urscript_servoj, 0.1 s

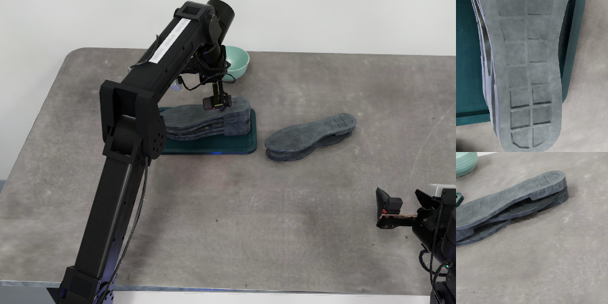R joints 5 0 0 -12 -12 15, 235 -255 116, 93 26 -26, 19 -94 -29, 88. L joints -23 138 143 -73 0 -118, 505 98 143, 33 -13 -93, 94 12 32, 86. Camera -318 63 822, 68 1 -73, 2 -100 0
servoj([0.0905, -0.0003, 0.0007, -0.2041, -0.2087, 0.2639]) # right
rq_move(0) # right
servoj([-0.3939, 2.4061, 2.5014, -1.2755, 0.0014, -2.0601]) # left
rq_move(5) # left

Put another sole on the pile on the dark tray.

servoj([-0.3951, 2.3945, 2.5243, -1.3271, 0.0020, -2.0622]) # left
rq_move(1) # left
